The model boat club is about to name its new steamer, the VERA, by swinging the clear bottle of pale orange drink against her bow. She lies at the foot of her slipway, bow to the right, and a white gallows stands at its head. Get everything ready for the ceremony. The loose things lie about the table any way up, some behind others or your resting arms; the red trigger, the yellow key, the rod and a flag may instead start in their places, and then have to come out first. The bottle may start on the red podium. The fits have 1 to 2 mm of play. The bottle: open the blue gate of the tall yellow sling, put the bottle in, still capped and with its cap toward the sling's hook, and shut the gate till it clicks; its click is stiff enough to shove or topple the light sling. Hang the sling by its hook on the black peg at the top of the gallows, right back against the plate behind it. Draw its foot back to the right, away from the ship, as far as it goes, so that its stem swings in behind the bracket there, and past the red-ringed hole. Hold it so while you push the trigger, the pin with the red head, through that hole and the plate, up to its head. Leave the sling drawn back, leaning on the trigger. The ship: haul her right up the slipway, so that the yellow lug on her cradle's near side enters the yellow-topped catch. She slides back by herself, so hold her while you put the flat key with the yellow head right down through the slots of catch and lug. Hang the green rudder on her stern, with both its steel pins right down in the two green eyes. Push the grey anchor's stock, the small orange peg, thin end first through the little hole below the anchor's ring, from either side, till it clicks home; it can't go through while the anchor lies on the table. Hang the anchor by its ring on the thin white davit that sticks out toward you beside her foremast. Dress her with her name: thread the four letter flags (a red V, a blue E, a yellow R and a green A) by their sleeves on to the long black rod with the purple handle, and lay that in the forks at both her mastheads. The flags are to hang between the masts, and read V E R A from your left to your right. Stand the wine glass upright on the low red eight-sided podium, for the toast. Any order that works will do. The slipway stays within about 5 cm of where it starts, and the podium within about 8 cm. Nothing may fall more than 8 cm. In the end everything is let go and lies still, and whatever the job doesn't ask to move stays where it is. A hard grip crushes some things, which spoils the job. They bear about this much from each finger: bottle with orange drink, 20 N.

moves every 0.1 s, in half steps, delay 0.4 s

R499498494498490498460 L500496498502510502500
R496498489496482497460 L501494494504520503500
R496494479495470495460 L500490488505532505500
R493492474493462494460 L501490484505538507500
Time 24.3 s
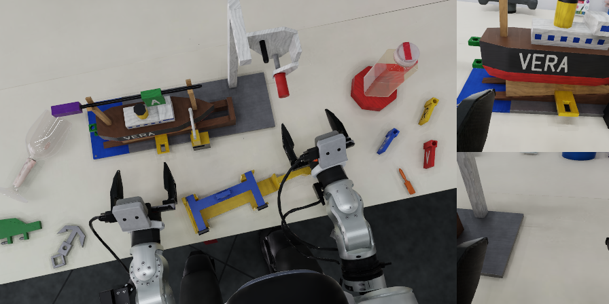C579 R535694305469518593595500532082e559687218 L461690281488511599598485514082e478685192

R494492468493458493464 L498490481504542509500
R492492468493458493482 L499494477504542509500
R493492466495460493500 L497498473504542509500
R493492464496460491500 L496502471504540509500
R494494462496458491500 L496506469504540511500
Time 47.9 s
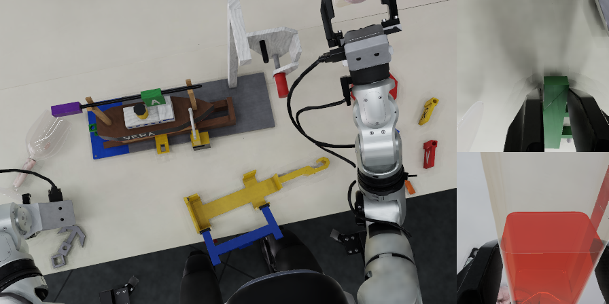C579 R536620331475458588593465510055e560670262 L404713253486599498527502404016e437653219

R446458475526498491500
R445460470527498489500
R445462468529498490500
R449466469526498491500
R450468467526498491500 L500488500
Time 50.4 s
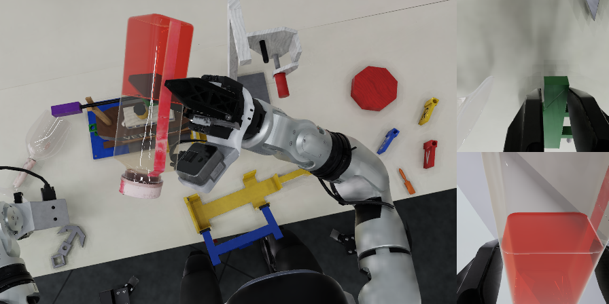C579 R479595283432427503568435466055e547654271 L404705253486599498527502404016e435650217

R466526456534498483500
R470532459534498483500
R472534459534498483500
R474538466533498480500
R476540467533498480500
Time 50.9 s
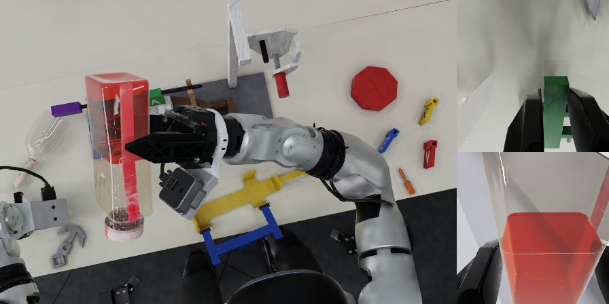C579 R471601271422439483561436453055e546650272 L404705253486599498527502404016e435650217

R480542469533498480500
R481544472533498480500
R485546474533496480500
R486548477531496480500
R491550482531496480500
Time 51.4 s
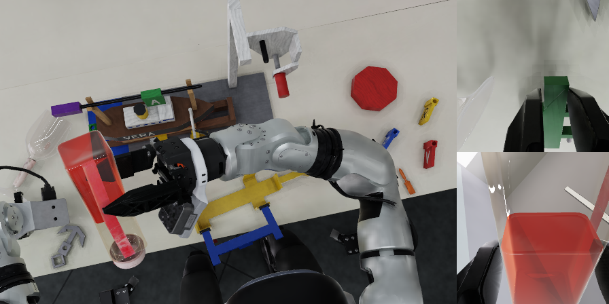C579 R464613260414464464551440438055e546646273 L404705253486599498527502404016e435650217

R495552485531496480500
R496554489529496477500
R498554491529496479500
R501554494529496479500
R504554499529496477500
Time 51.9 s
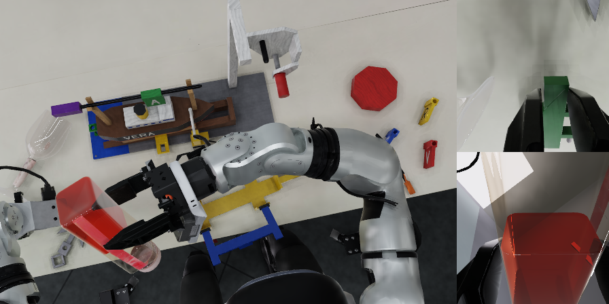C579 R462629252412496453543449426055e546641273 L404705253486599498527502404016e435650217

R508554502529496477500
R509556506527496477500
R512556511527496477500
R514556513528496475500
R517554516528494475500
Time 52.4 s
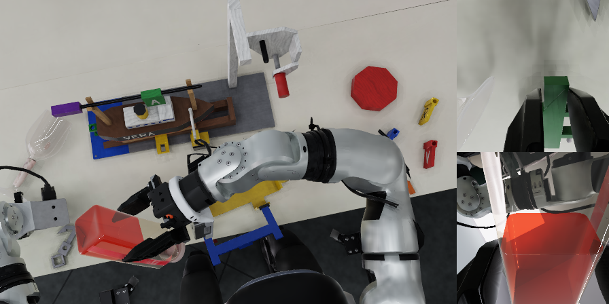C579 R464646249418529450537459416055e545637273 L404705253486599498527502404016e435650217

R521556519528494475500
R524554521528494475500
R526552522528494475500
R530550524528494475500 Le498490502
R533550527528494475500 Le498490502
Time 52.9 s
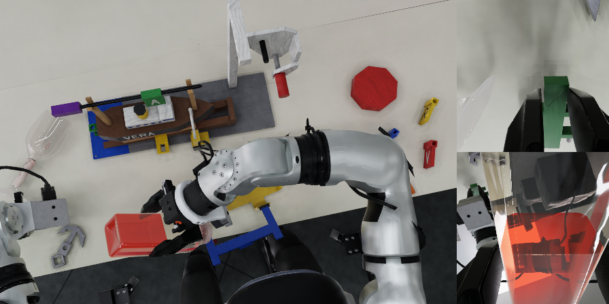C579 R470663250432559456533471410055e544633273 L404705253486599498527502404016e435650217

R516526522517498487500
R518524522517496487500 L499502496
R525528526520494482500
R518520522517496487500
R522518523515496487500
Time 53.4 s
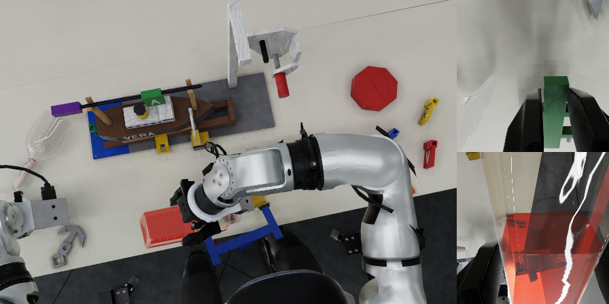C579 R480678255452582468533483407055e542631272 L404705253486599498527502404016e435649217

R522518523515496487500
R525520528519496486500
R509508518511498496500
R505502515509498498500
R503500517509500498500e499482496
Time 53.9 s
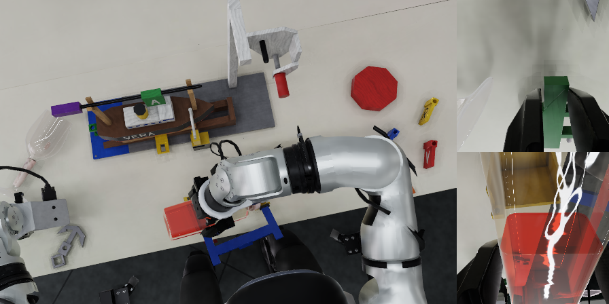C579 R488685259468592477536489407055e542629272 L404706252486599498527502404016e435649217

R507500518509500498500e497480495
R501500513506500499500
R498500508504500501500
R496498509504500501500
R496498509506500501500
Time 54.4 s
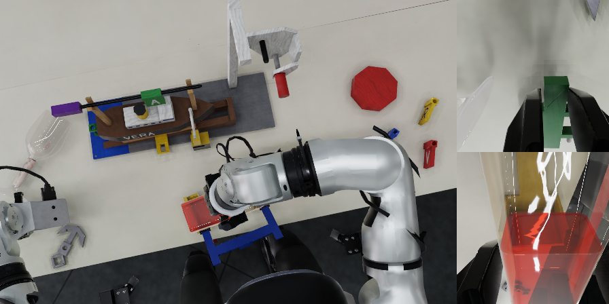C579 R494689263479597486538495408055e542628271 L404705253486599498527502404016e435648217

R495498513506500501500
R493496513505500503500
R488494510505500505500e497486495
R484492507503502507500e495486495
R481492504500502508500
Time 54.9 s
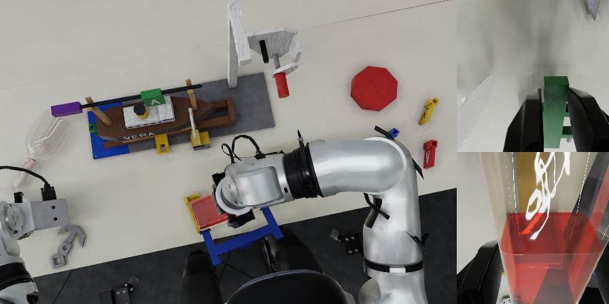C579 R498691263484598489539496408055e542626271 L404705253486599498527502404016e435648217

R482492500496502507500
R481490502498502508500
R481490504500502508500
R483492505501502506500
R487494501
